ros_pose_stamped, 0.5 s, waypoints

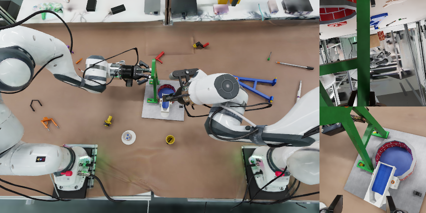R 271 -11 240, 28 38 -88, 29 -91 -30, 58. L 433 76 192, -9 -100 1, 98 -9 19, 16. Camera -10 28 930, 33 2 -94, 0 -100 -3
right_pose: {position: {x: 0.2707, y: -0.0113, z: 0.2404}, orientation: {x: -0.962, y: -0.118, z: -0.168, w: 0.178}}
right_gripper: {position: 0.0583}
left_pose: {position: {x: 0.4331, y: 0.0761, z: 0.1918}, orientation: {x: 0.562, y: 0.423, z: -0.479, w: 0.526}}
left_gripper: {position: 0.0159}

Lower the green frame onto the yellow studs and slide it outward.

right_pose: {position: {x: 0.2707, y: -0.0116, z: 0.2404}, orientation: {x: -0.963, y: -0.118, z: -0.168, w: 0.178}}
right_gripper: {position: 0.0589}
left_pose: {position: {x: 0.4333, y: 0.0760, z: 0.1851}, orientation: {x: 0.562, y: 0.423, z: -0.479, w: 0.525}}
left_gripper: {position: 0.0001}
